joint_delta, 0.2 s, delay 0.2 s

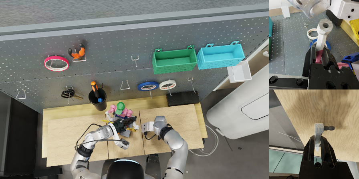R joints -73 -29 97 34 17 42 64, 265 -165 96, -20 -25 -95, 98 -3 -19, 12. L joints -25 33 -11 -19 56 -37 -38, 297 7 285, 55 -78 -29, 8 40 -91, 15. Camera 75 -10 1257, 36 2 -93, 8 -100 1

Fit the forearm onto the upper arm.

R510380447371534455454488 L500500500500500500500485
